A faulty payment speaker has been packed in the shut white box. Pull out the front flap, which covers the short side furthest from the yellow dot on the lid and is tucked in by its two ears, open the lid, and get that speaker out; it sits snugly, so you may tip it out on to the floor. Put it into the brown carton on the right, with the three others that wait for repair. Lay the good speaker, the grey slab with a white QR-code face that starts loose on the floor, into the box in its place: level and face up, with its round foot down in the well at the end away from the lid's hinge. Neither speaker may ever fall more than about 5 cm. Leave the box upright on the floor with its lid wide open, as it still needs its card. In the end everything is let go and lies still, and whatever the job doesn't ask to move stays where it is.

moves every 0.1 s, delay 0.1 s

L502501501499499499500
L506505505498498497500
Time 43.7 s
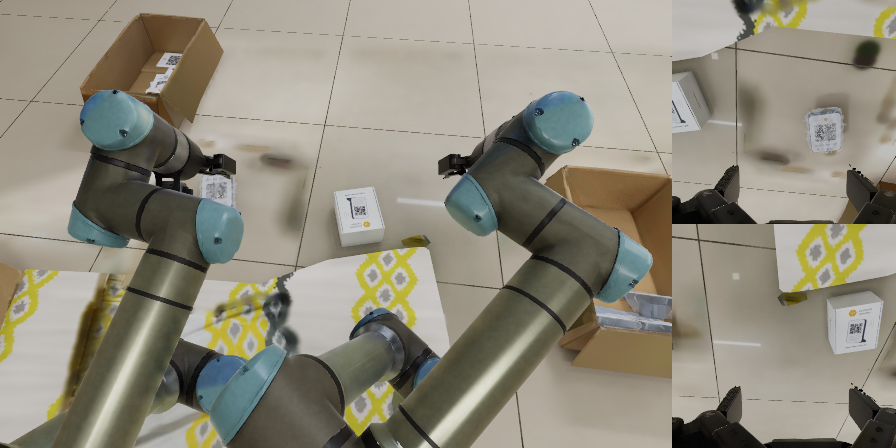C557 R565648379498588548400498501088 L431649380502588547400502500088

L513511511495495494500
L520517517492492490500
L527524522489489487500
L532529527487486485500
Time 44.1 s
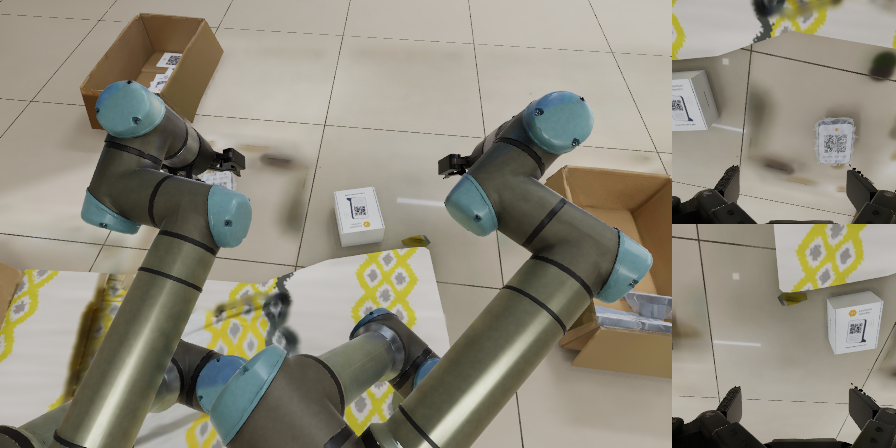C557 R565648379498588548400498501088 L436654384506591541401510493088

L536535530484483483500
L539540532481480482500
L540546533479478481500
L541550534477476481500
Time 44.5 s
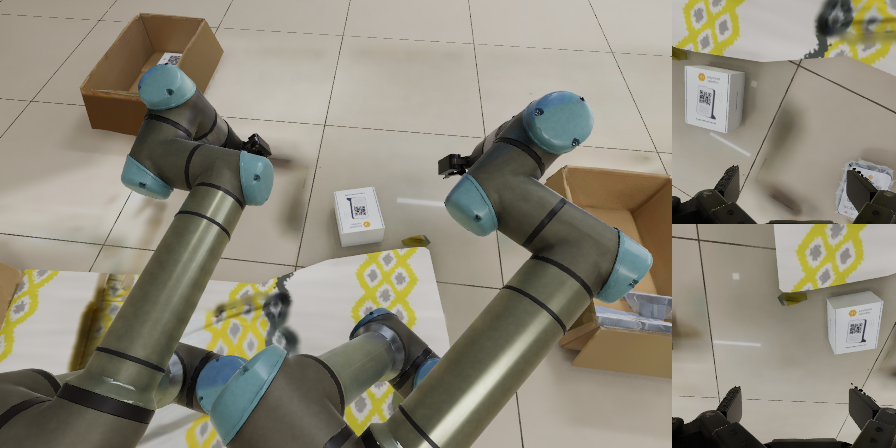C557 R565648379498588548400498501088 L449667395519595523409526467088

L541553533475474481500
L541556532472472482500
L539558531471472483500
L536560530470471485500
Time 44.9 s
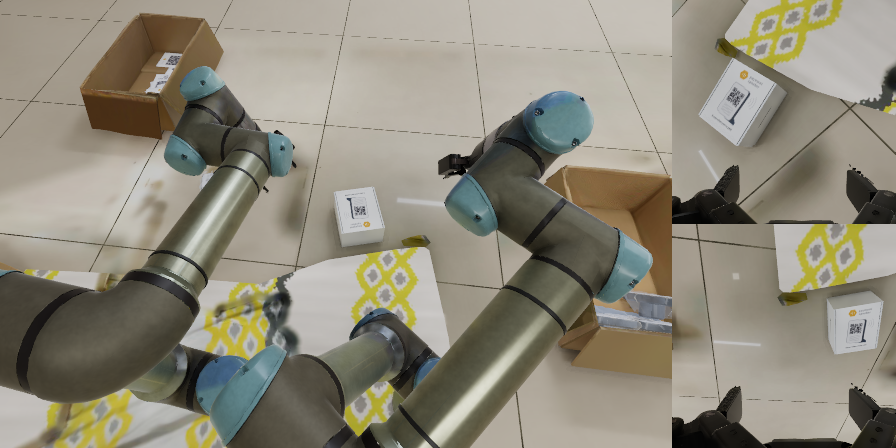C557 R565648379498588548400498501088 L464687406538593502433528431088

L533560527469472486500
L530559525468473488500
L526557522469474488500
L522554519471476490500
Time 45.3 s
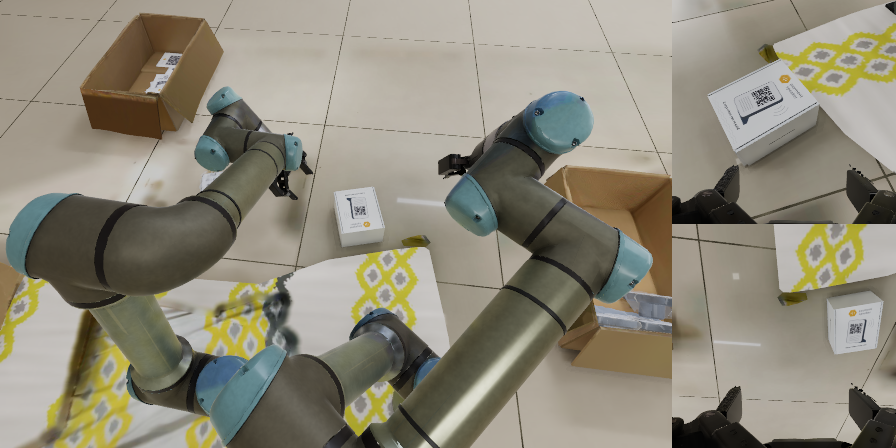C557 R565648379498588548400498501088 L475706415554583485462508408088

L518551516472478492500
L515545514475481493500
L512540511478483494500
L509532508482487495500
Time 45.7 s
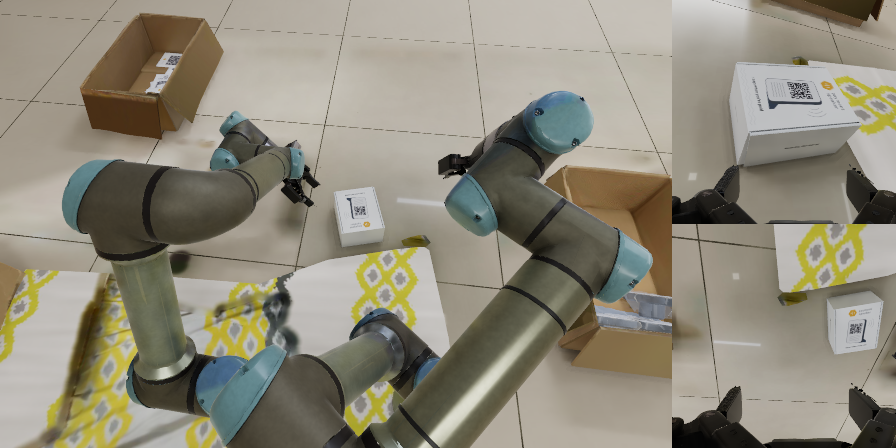C557 R565648379498588548400498501088 L483727422569567475491473404088

L506524506486490497500
L503514504491494498500
L501506502496497499500
L500502501
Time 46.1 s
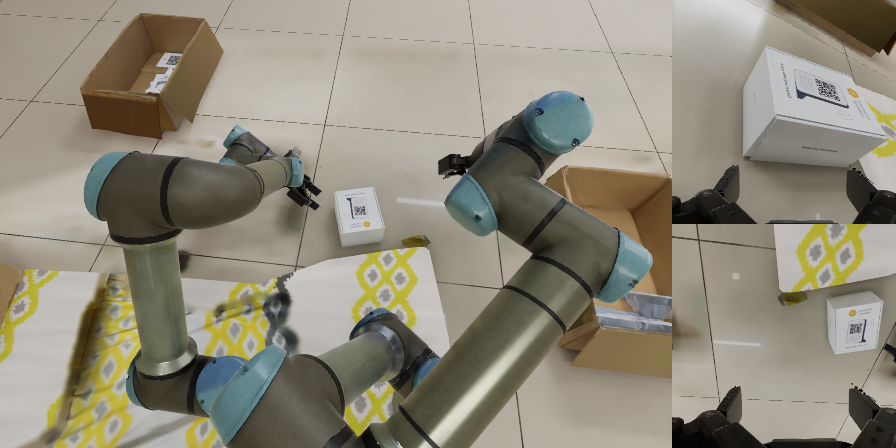C557 R565648379498588548400498501088 L485735423575560473500458409088

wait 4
R500501501500501501500
R501502505498502503500
R501505510496504507500
R502508516494506511500
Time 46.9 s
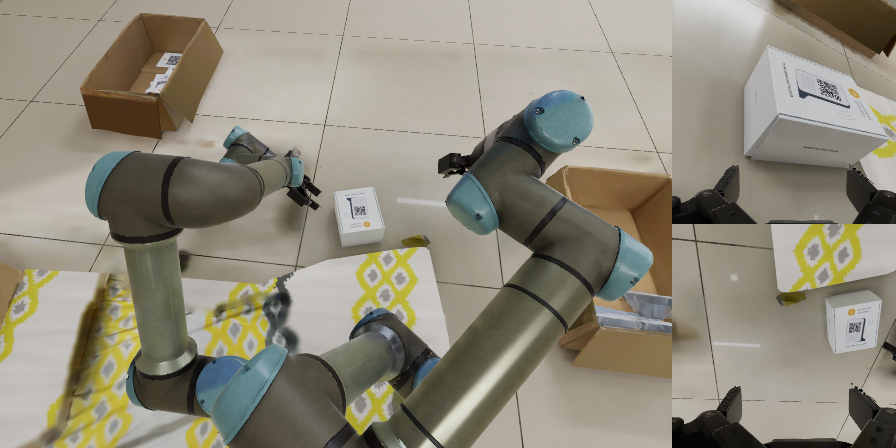C557 R565649380497588547400495502088 L485735424575560472501458409088

R502512521492509515500
R503516527490511518500
R502520532487513519500
R500526536484515520500
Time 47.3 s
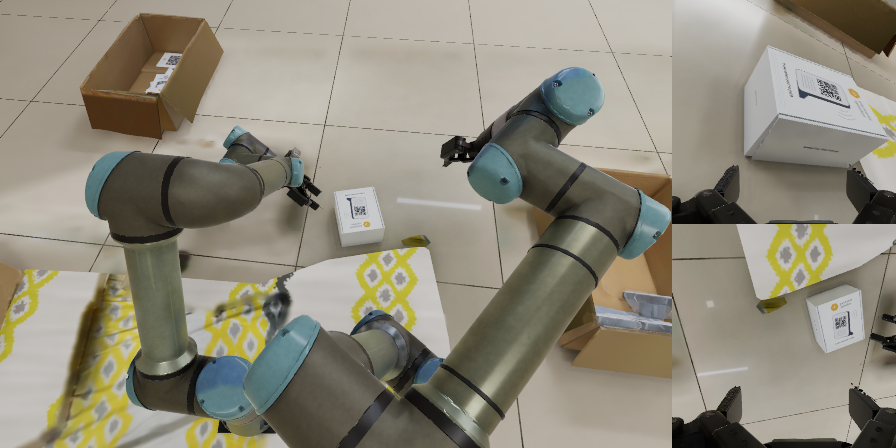C557 R566653388485591538404478515088 L485735424575560472501458409088

R498531539481517521500
R496537541478518521500
R493542543475519520500
R489549543473519518500
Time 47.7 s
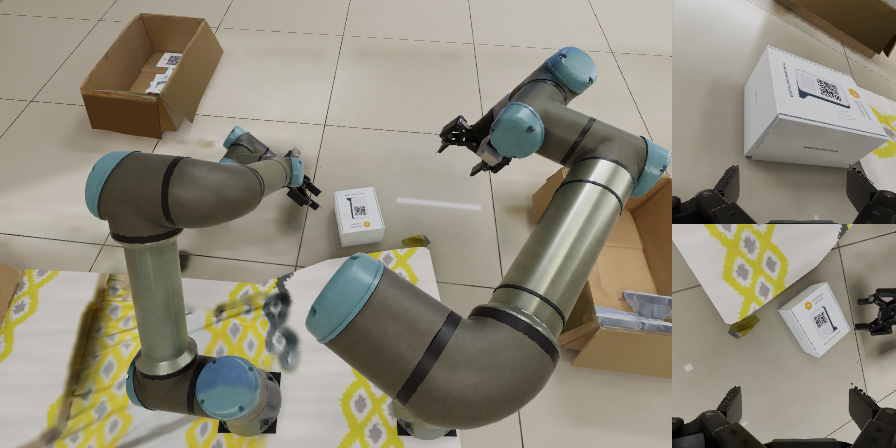C557 R565665402467592520418461543088 L485735424575560472501458409088

R486554542471519516500
R483559540469519514500
R480562538468519512500
R476566534467518510500
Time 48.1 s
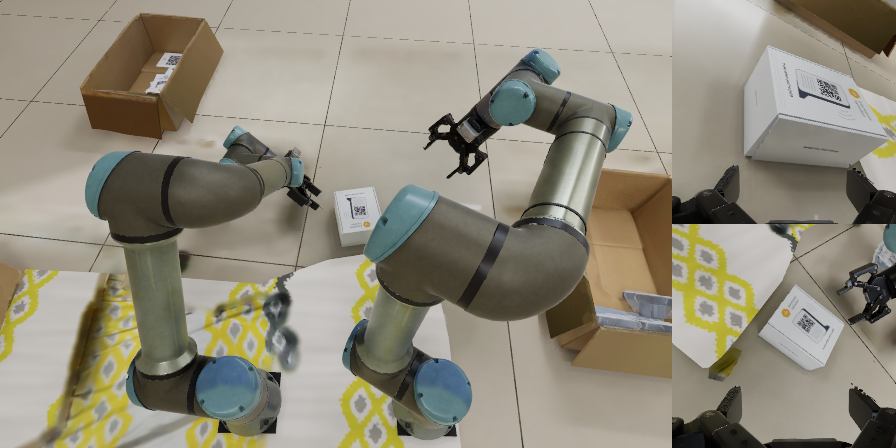C557 R560685417451587497440469574088 L485735424575560472501458409088

R473567530468516507500
R472567525468515505500
R472565520470513502500
R472561515471512501500
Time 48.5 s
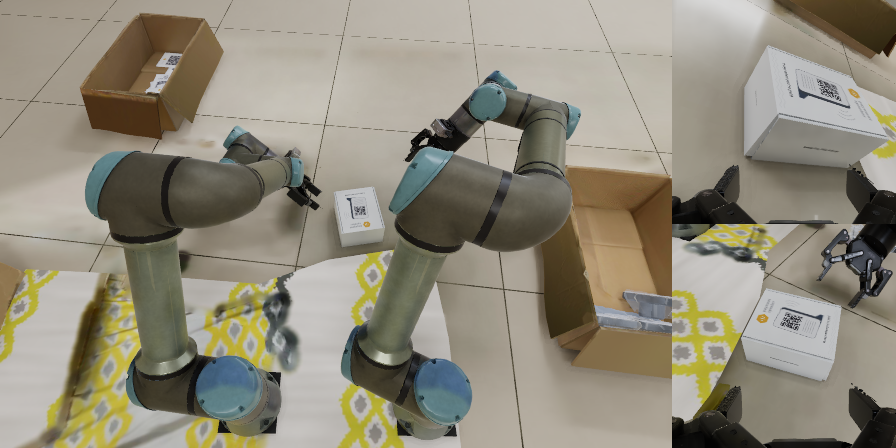C557 R551709428441576474459499591088 L485735424575560472501458409088

R473556510474509500500
R476548507478508499500
R480540504482506499500
R485530502487504499500
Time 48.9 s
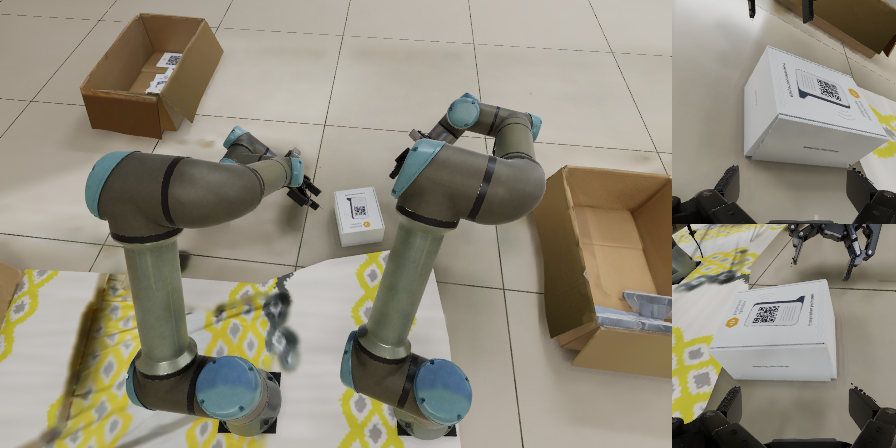C557 R541729431437566459470528591088 L485735424575560472501458409088

R491519501492502499500
R496508501497501499500
hold
hold
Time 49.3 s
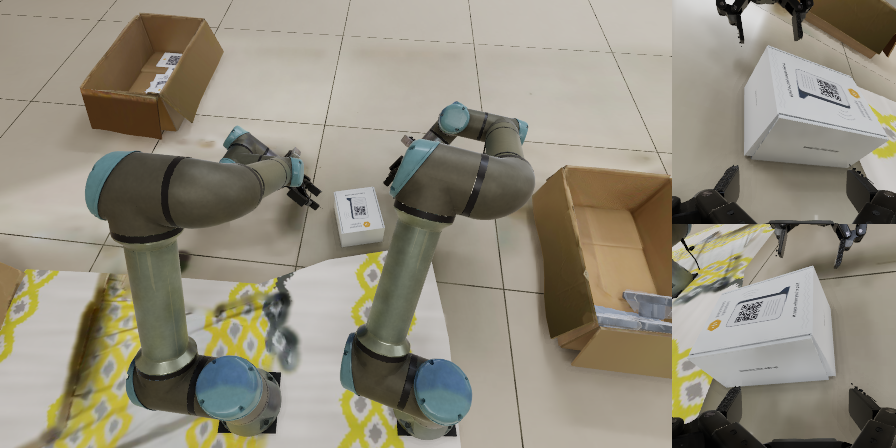C557 R538735432436562455473537589088 L485735424575560472501458409088

hold
hold
R497505499499500500460 L504504500500500500460
R494509498498500500460 L507508500500500500460
R492511498498500500460 L509510500500500500460
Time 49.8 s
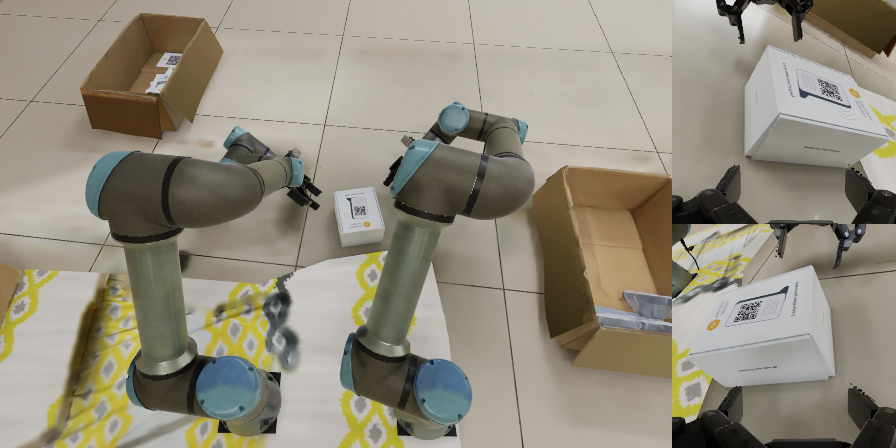C557 R538736432436562455473538589078 L486736424575560473501458409078

R492510498498500500476 L508510499500500500477
R493509499498500500491 L507509499500500500492
R493509499 L507509499
R494508499 L506507500
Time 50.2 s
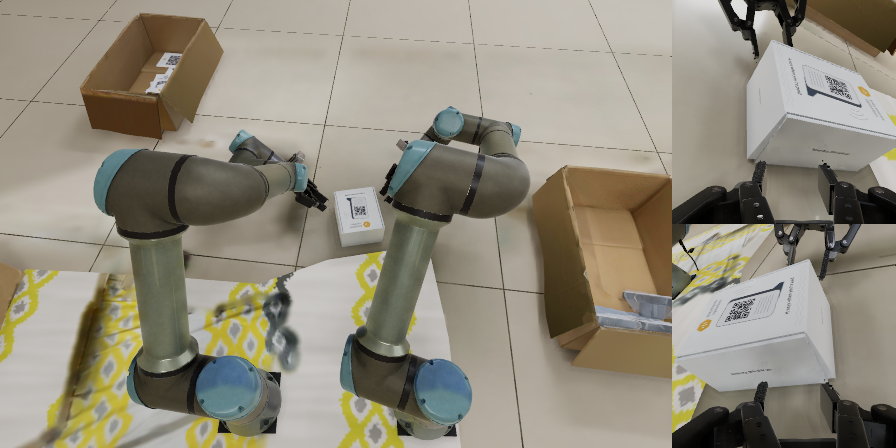C557 R535739431436561453474540588046 L488739424575560473501458409046

R494507499 L506507500
R494506499499499500500 L505506500
R495505499 L505505499
R496505499 L505505499
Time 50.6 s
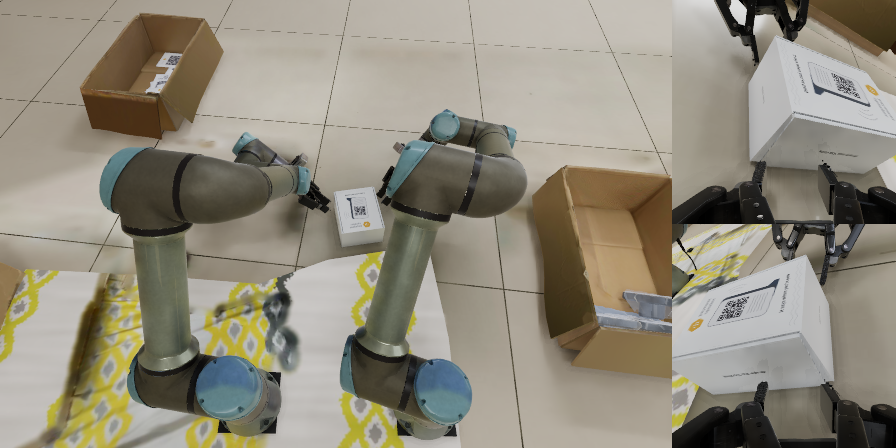C557 R533742431436561452473540587046 L490741424575560473501458409046

R497505499499500500500 L505505499
R496505499 L504505500
R496503500 L503503499
R496502500 L503502500
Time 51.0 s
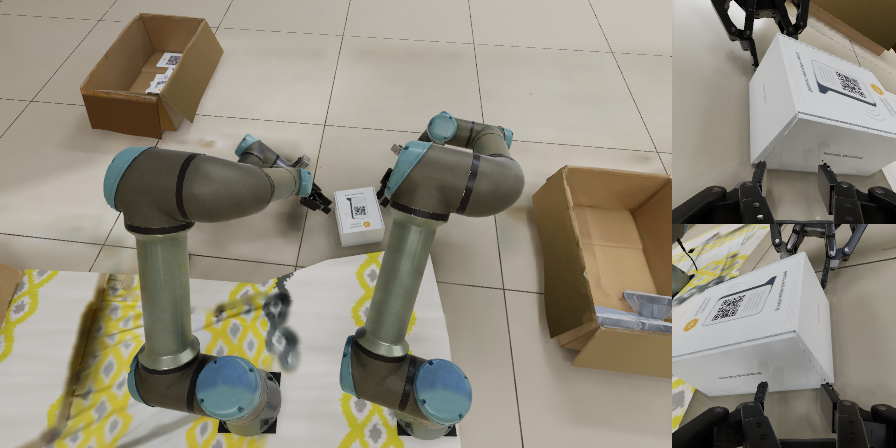C557 R532743431437560452473541587046 L492743424575560473501458409046

R497501499 L504501500
R497501499 L504501500
R497501499 L504500500
R496500500 L503501500
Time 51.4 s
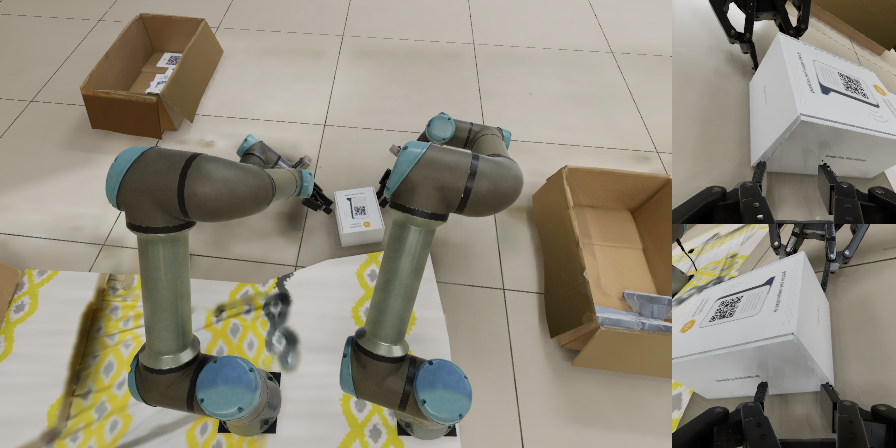C557 R531744430437560451473542587046 L493743424575560473501458409046

R497500500 L503501500
R497500500 L503501500
R497500500 L504500500
R497500500 L504500500
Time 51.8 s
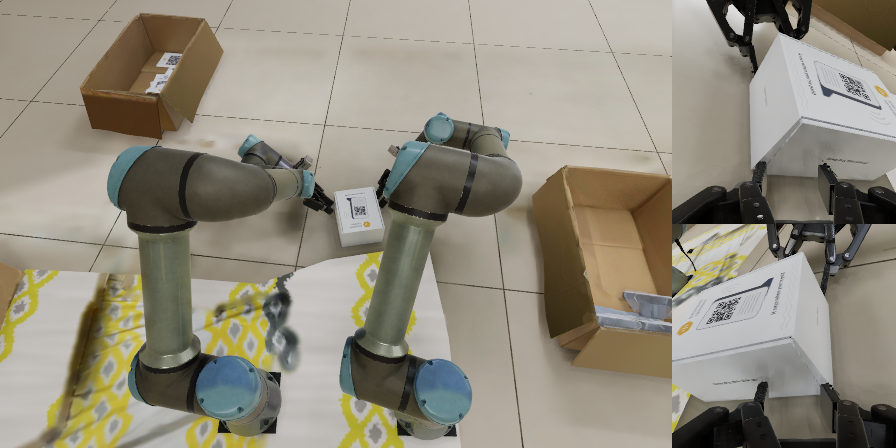C557 R530744430437560451473542587046 L493744424575560473501458409046

R497499500 L504501500
R497499500 L503501500
R497500499 L503501500
R496500499 L504500500
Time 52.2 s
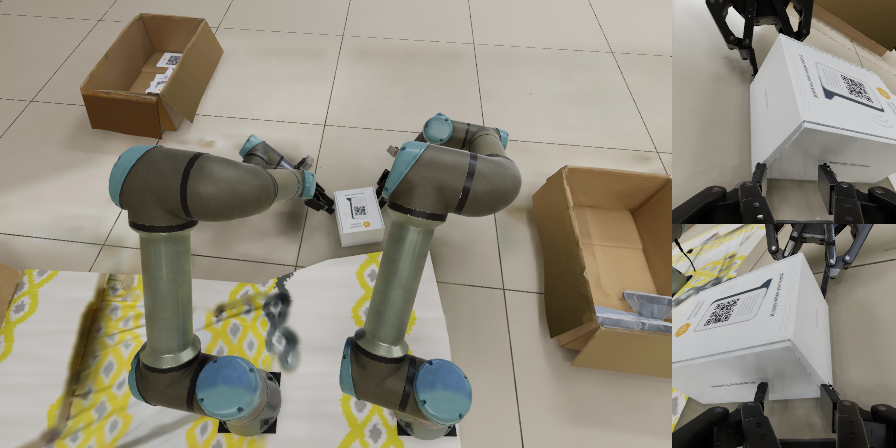C557 R529744430437560451473542587046 L494744424575560473501458409046

R496500499 L504500500
R496499499 L504500500
R496499499 L504500500
R496499499 L504500500
R496499499 L504500500
R496499499 L503500500
R496499499 L503500500
R496499499 L503500500
R496499499 L504500499
R496499499 L504500499
R496499499 L504500499
R496499499 L504500499
R496499499 L504500499
R496499499 L503500499
R496500501503500501500 L503501501504500501500
R497501504507500501500 L502502503508500501500
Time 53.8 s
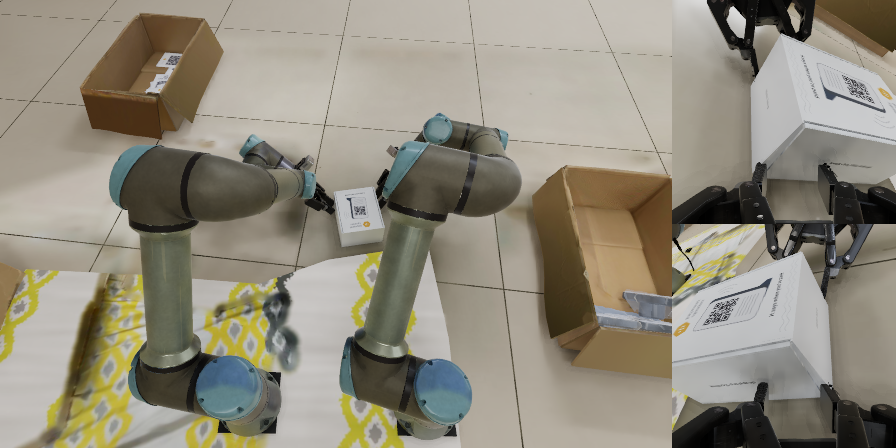C557 R529745430437561452473541587046 L494744425575560473501458409046

R496501507513500502500 L501502506514500502500
R496500509516500503500 L501501508517501502500
R495498510520500504500 L501499509520501503500
R496496511521500504500 L501497510521501504500
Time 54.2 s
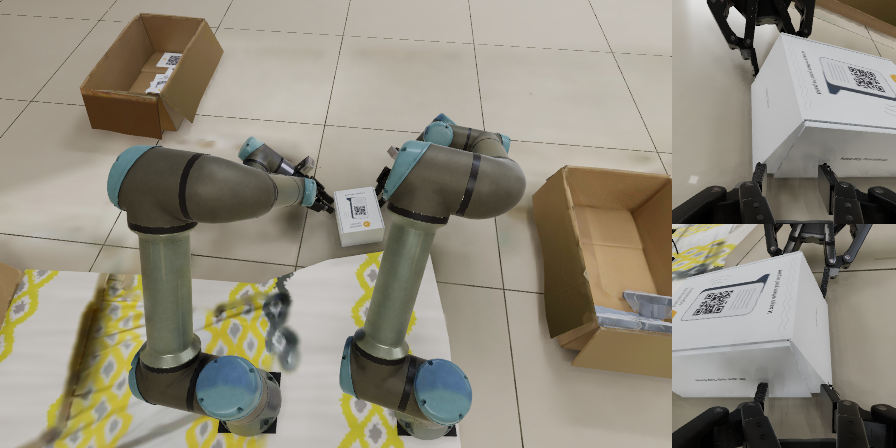C557 R528745433435566462472526593046 L494745427574566484502474403046

R496494511522500504500 L501495511522500504500
R496493511521500504500 L501493511522500503500
R496491511521500504500 L501491510522500503500
R496490511521500504500 L501489510522501503500
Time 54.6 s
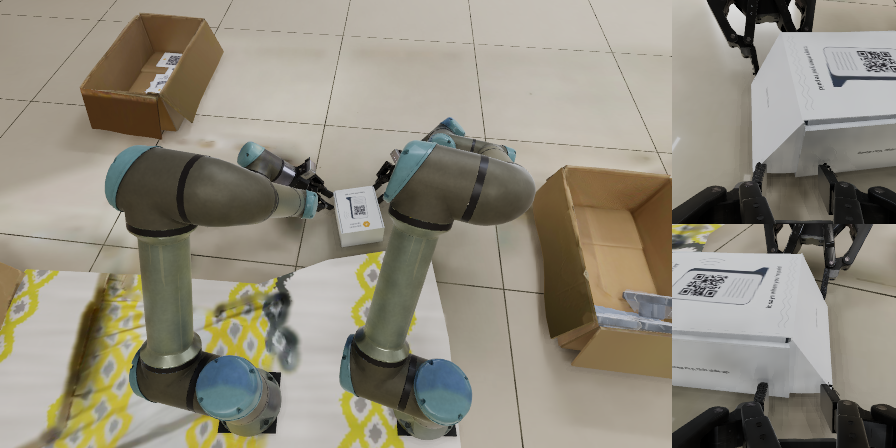C557 R528744437432571481472498596046 L493744431570571503503501400046

R496487511521500504500 L501487510522501503500
R496485510521500504500 L501486509521501503500
R497488506514499502500 L502489505514500502500
R497488505513499502500 L502488504512501502500
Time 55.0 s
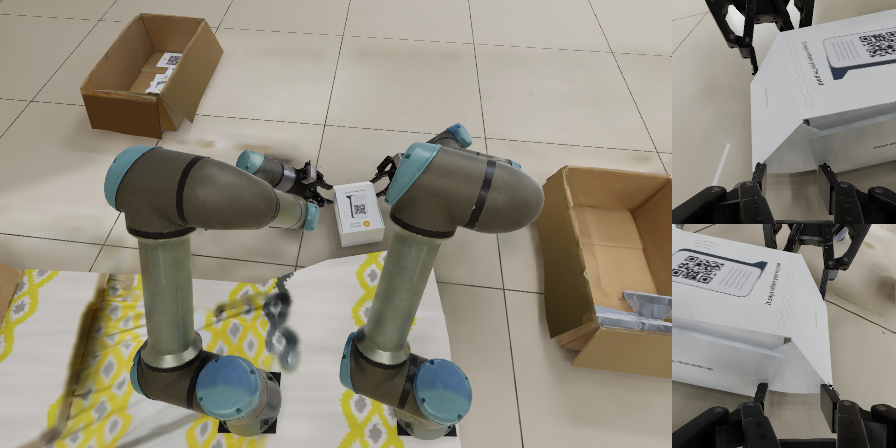C557 R527740441429570500473473592046 L493740435567571522502528404046

R497487505513500502500 L502487504513501502500
R497486505515500503500 L502485504515501502500
R497485504513500503500 L503485503514500502500
R497484503513499503500 L503484503513501501500
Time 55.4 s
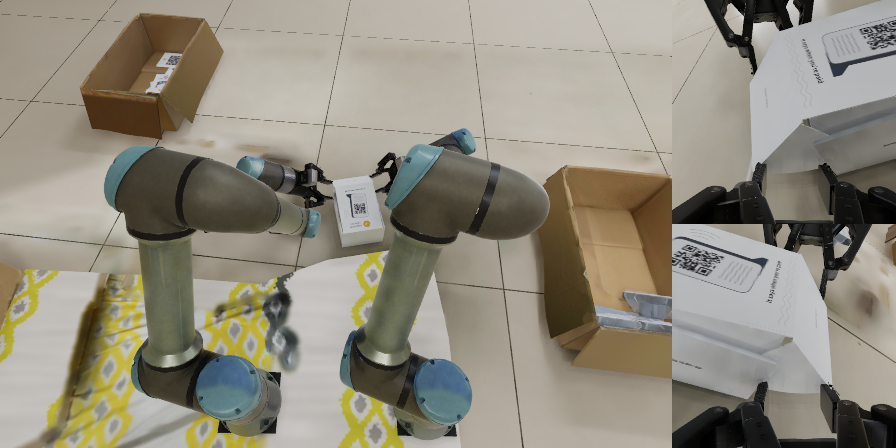C557 R527736443427568511473457586046 L492736437565568533501543410046

R497482503514500502500 L502482503514501502500
R497482502514500502500 L503482501514501502500
R498482501512500502500 L503481500513500502500
R498482500512499503500 L504481499512501501500
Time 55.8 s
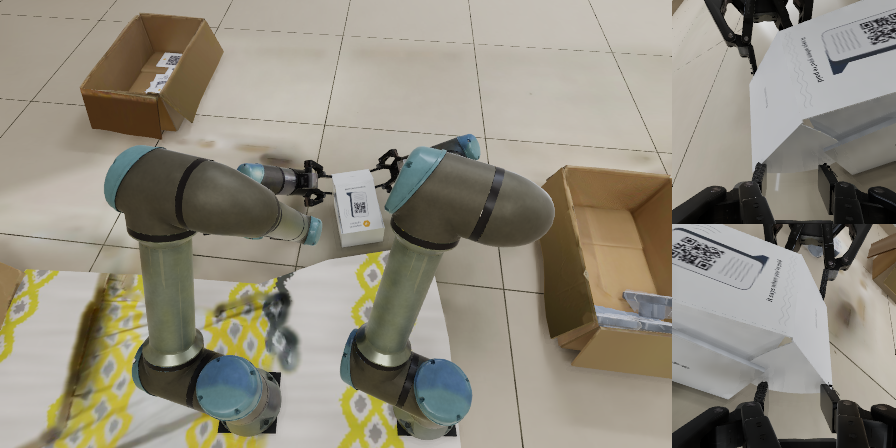C557 R526730444426563522475443578046 L492730438563563544500558418046

R498486500509500502500 L503486499508501501500
R498486498508500501500 L503486497508501501500
R498485497507500501500 L503485496507500501500
R498484497507499501500 L504484496508501501500
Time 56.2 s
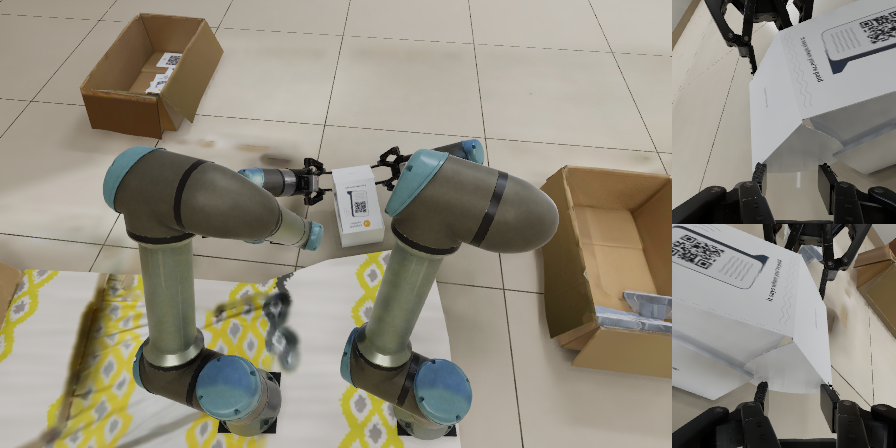C557 R526725444425559529476434571046 L492725438562559551499566425046

R498491498504500501500 L504491498504501500500
R498496499 L503496499
R498499499 L503498498
R498498500 L503498498
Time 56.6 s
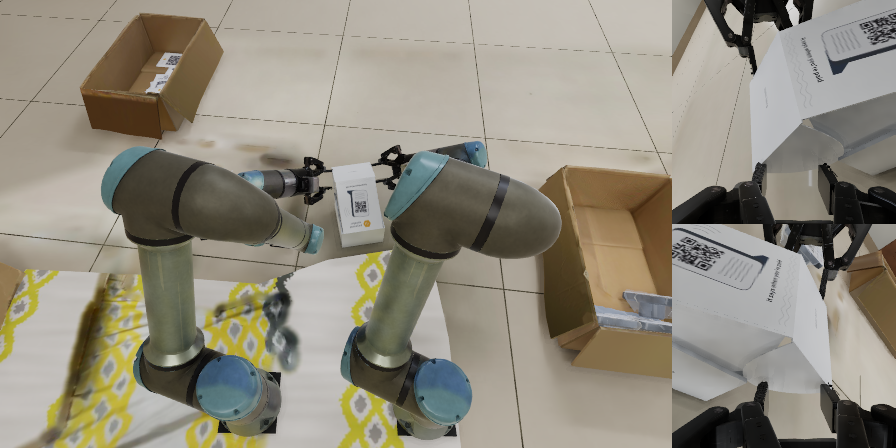C557 R527722443424557532476430568046 L492723438562557554498570428046

R498498500 L503498499
R498498500 L503498499
R498498500 L503498499
R498498500 L503498499
R498498500 L503498499
R498498500 L503498499
R498498500 L503498499
R498498500 L503498499
R498498500 L503498499
R503497502 L498497499
R508496504 L492496499
R506497503503495502540 L491491497498500501540
R501499501505491504540 L494487495496498503540
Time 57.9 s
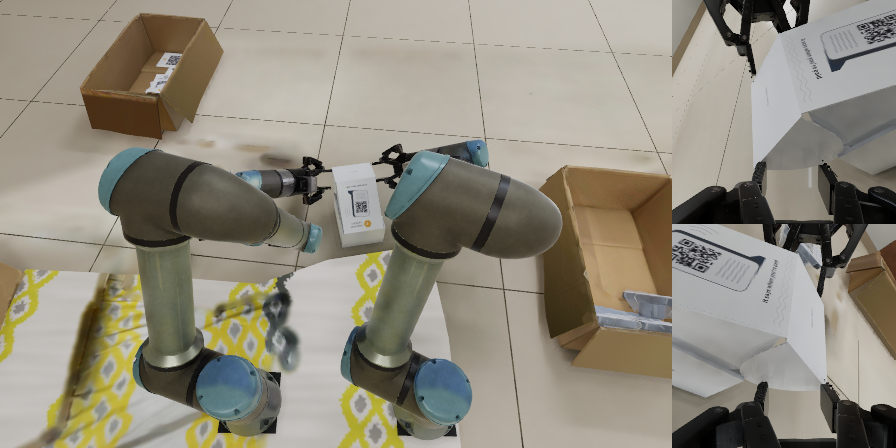C557 R528721444424557532476430567047 L491722437562557553498570428047

R496500500506488505540 L498485494495498503540
R496500501506489505528 L498486494495498503527
R495500501506488504515 L497485494494499503514
R495500501506489504500 L498484494494498503500
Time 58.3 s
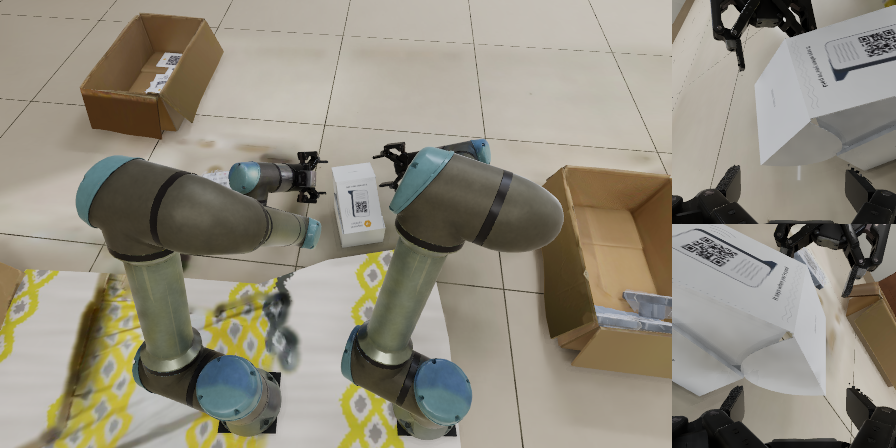C557 R527721444417550524472424559086 L489718435559563551497565424087

R495499501506489504500 L498484494495498503500
R495500500507489505500 L498485494495498503500
R495500500507488505500 L498484495495499503500
R495501500506488505500 L499484495494499503500
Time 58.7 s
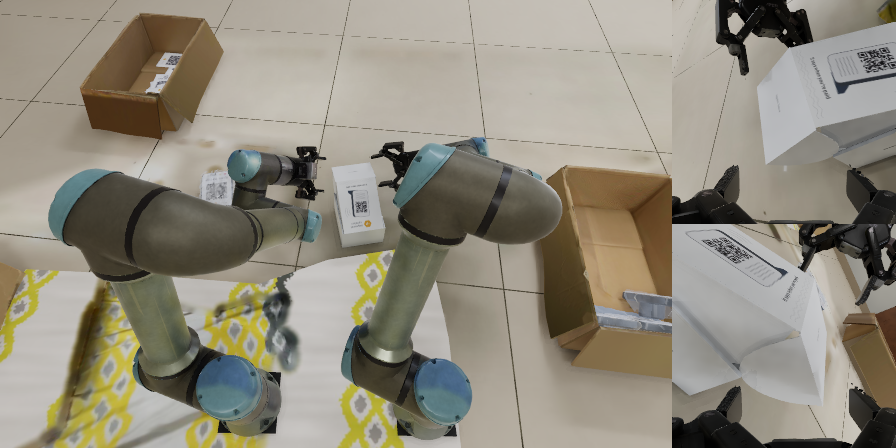C557 R525721444411543516468418548088 L488712433555569547496559419088

R494500500506488505500 L498484494495498503500
R494501500506489504500 L498484494495498503500
R493501500506489504500 L498485494495498503500
R492502500506489504500 L498484494494499503500
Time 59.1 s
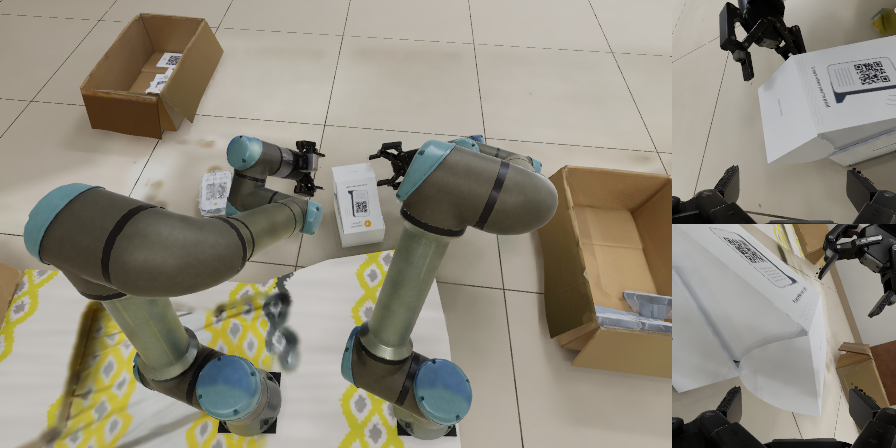C557 R523721444407537506467413537088 L487707431552574543496553415088

R492501499506488505500 L498485494495498503500
R489503499505492503500 L499487495496499503500
R486504499503495502500 L499490496497499502500
R484505499 L499491497497499502500
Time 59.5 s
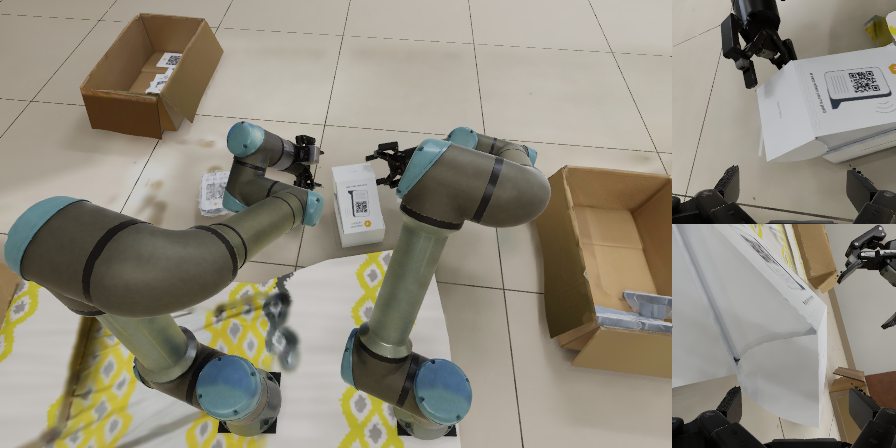C557 R520722444406533497468409527088 L487703429548579539495547412088

R484504499501497501500 L499491497497499502500
R484505499501497501500 L499491497497499502500
R485505499501497501500 L499492497
R491497498504497501500 L499491497497499501500
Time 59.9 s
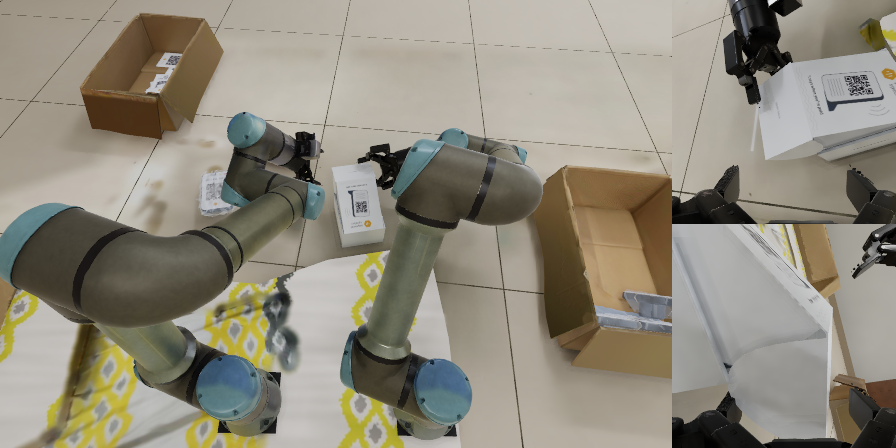C557 R514724443405531494468409525088 L486700428546581536495543410088

R497489497507496501500 L499489496496499502500
R500484496510494501500 L499486495495498503500
R500485496508495501500 L499488495497499503500
R500485496508494501500 L500489496497499502500
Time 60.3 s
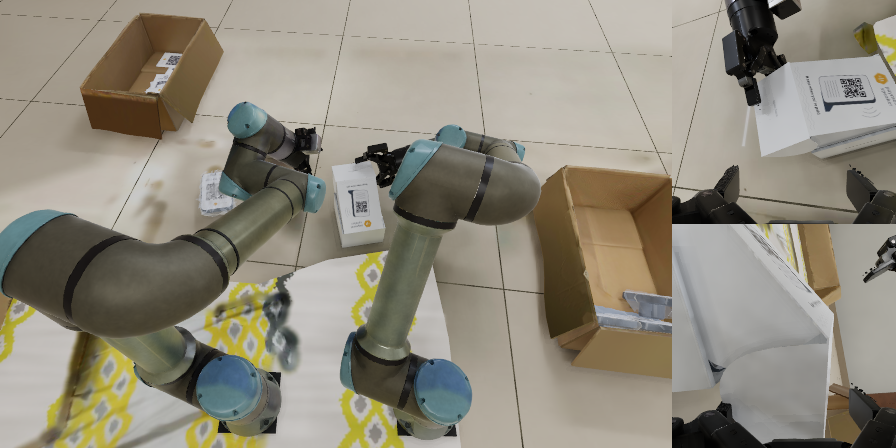C557 R512721442405531491468406515088 L486696426543584533496538408088

R500485494508494501500 L500489496496499502500
R501483494510493500500 L500488495495498502500
R501485494509495500500 L500489495496499502500
R501485494508495501500 L500490495497499502500
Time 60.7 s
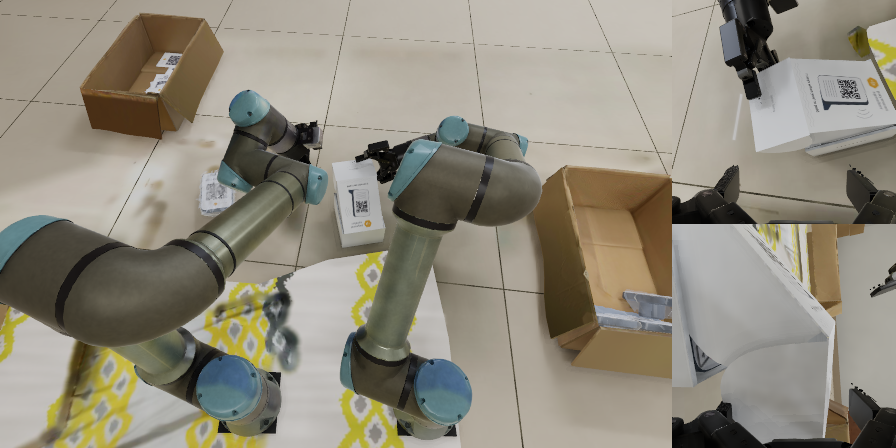C557 R512716440406531488469405505088 L485693425540587529496534406088

R501485493508494501500 L501489495496499503500
R502484492509493501500 L501489495496498503500
R502485493509494501500 L502489496496499502500
R501486492508494502500 L502490495497499502500
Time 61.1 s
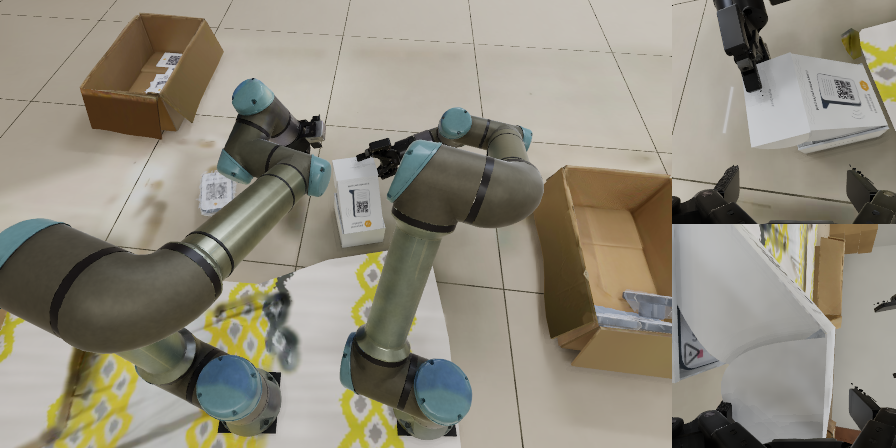C557 R513711437406531484470405491088 L486690423537590525497528404088

R502486492508494502500 L502490495496499502500
R503485491509494501500 L502490494496499503500
R502486492509495501500 L502490496496499502500
R502486491509495501500 L503491495496499502500
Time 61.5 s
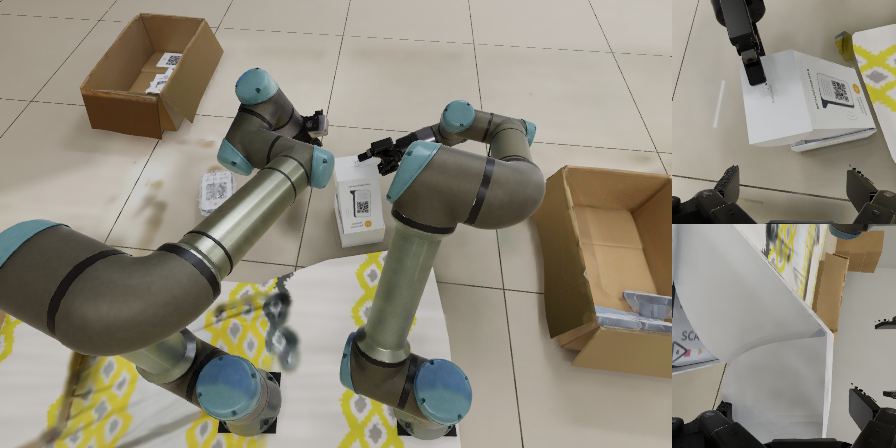C557 R513707435407531480473406481088 L486687421534592521497523403088

R503487490508494502500 L504491495496498502500
R504486489508494502500 L504491494496498503500
R503487490508494502500 L504491495496499503500
R503488490508494502500 L504491495496499502500
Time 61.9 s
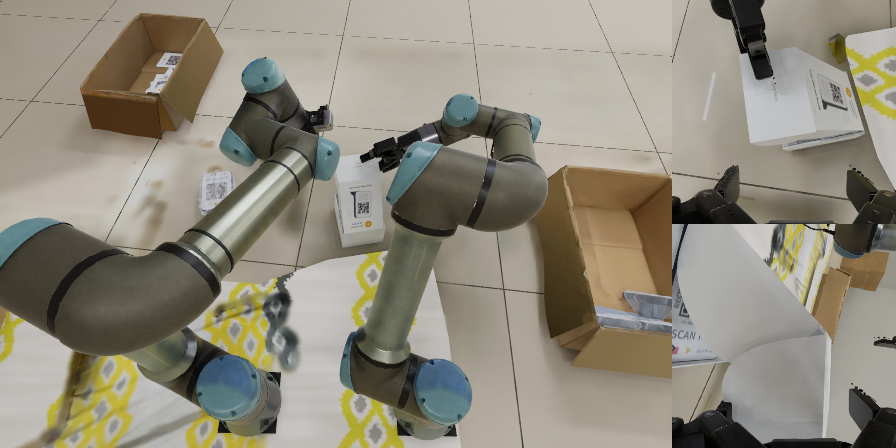C557 R514702431408531476477408468088 L487684419531594516498517402088

R503488489508494502500 L505491495496499502500
R504488488508494502500 L505492494496498502500
R504488489508495502500 L505493495496499503500
R504489489508494502500 L505493495496499503500
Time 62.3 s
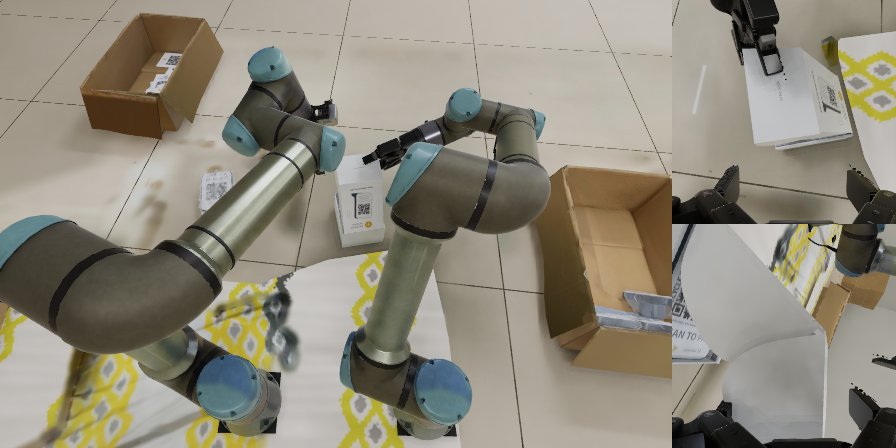C557 R515698427409531473482411459088 L489681418528595512499513401088

R504489489508494502500 L506493495496499503500
R504489488508494502500 L507493494495499502500
R504490489507495502500 L506494495496499502500
R504491488507495502500 L507494495496499502500
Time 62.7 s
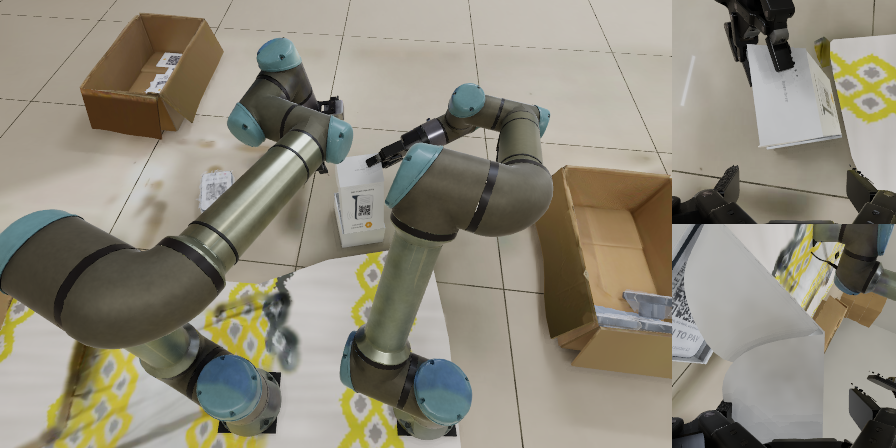C557 R516694423410531469488415448088 L491678415525597506500506400088

R504491487507494503500 L507494494496498503500
R505490486507494503500 L509493494495498503500
R504491489506495503500 L507494495496499502500
R504492489507495502500 L508494495496499502500
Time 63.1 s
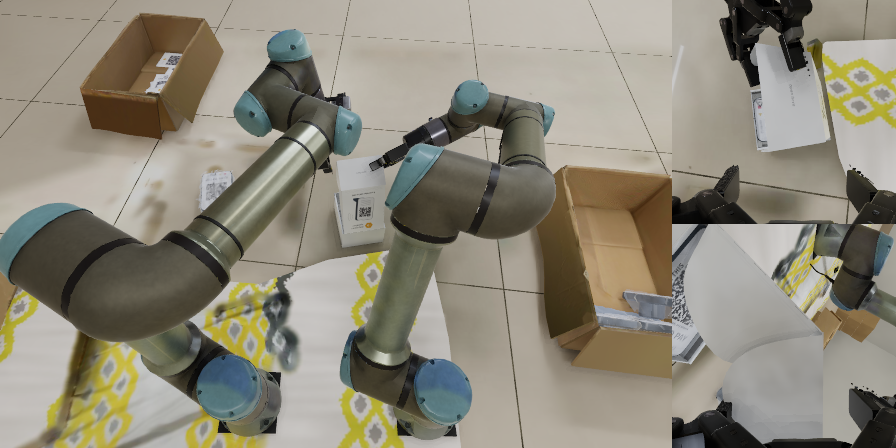C557 R518691418411531465495419441088 L493676413521598501502501400088

R504493487507494502500 L508495494496499502500
R505492485507494503500 L511494494495499503500
R505493487506495503500 L508495495496499502500
R504493487506495503500 L509495495496499502500
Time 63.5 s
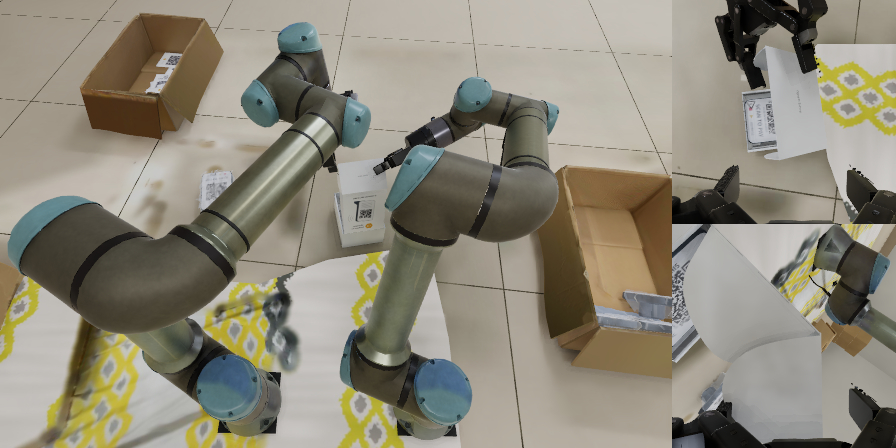C557 R519689414413531462502425434088 L496674411519598496504495400088

R505493486506495502500 L509496494496499502500
R505493485506494503500 L512495493495499503500
R505494487506495502500 L510495494496499503500
R504495487506495503500 L510495494496498503500
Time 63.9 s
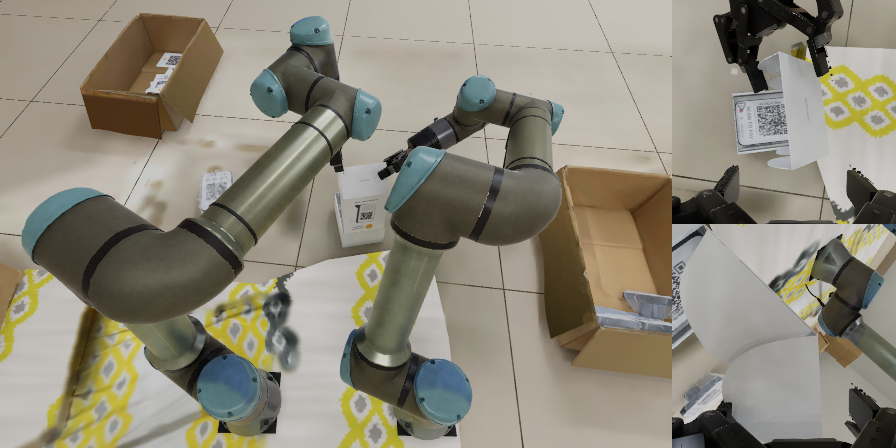C557 R521686409414531458509430429088 L500672409516598491505490401088

R505494486506495503500 L510496494496499502500
R505494485506494503500 L512495494496499502500
R504495487505495502500 L510496495496499502500
R504496487505495502500 L510495494496498503500
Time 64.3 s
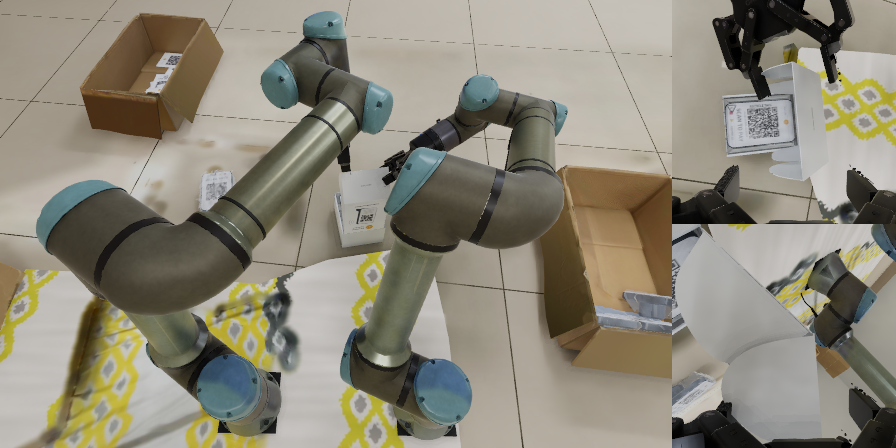C557 R522685404416531455516436425088 L503671407513598486507485401088

R505496486506495503500 L510496494496498503500
R506496484506494504500 L512495493495499502500
R505497486505495503500 L510496495496499502500
R507495495503496502500 L509496495496499502500
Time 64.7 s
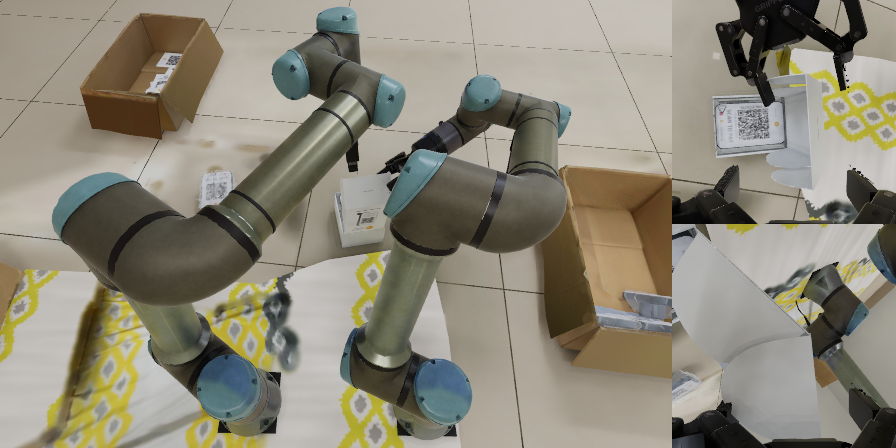C557 R524684399418531452524442422088 L507669405510598481510480403088

R509494502501496500500 L508496495497499502500
R511493506500496500500 L507497496497499502500
R510495505500496500500 L507497496
R509494505500497500500 L506497497498500501500
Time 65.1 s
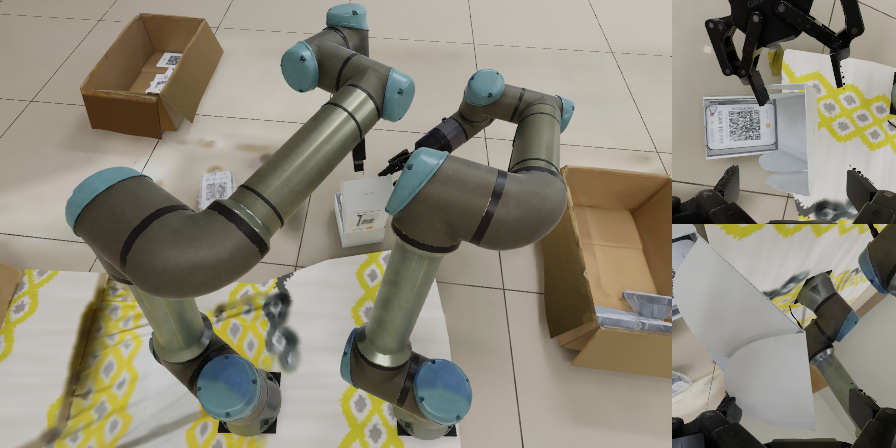C557 R527682399420531448528443423088 L510668403508597477512476404088

R508495505500497500500 L506497496498500501500
R506496503 L504498497
R505497503500498500500 L504499497498499501500
R505497503 L504498498
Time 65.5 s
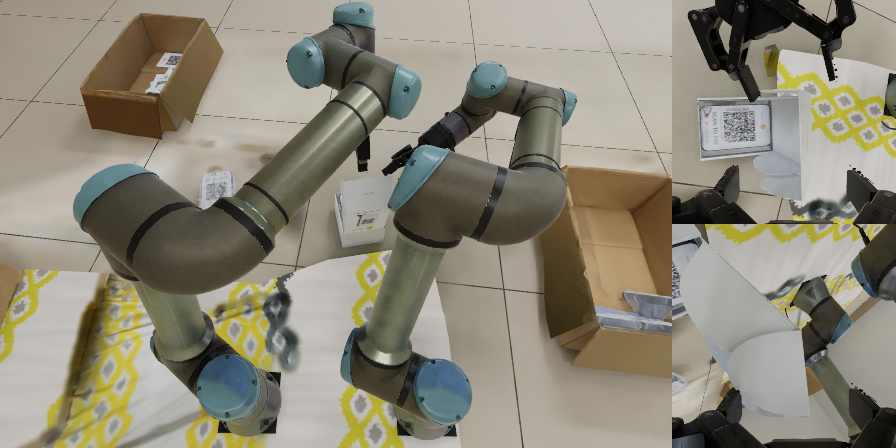C557 R530680401422531446531443424088 L511667402507597475512474404088

R506497503500498500500 L505498498
R505497502 L504498498499500501500
R505497502500498500500 L503499498
R504498503 L503498498498500501500
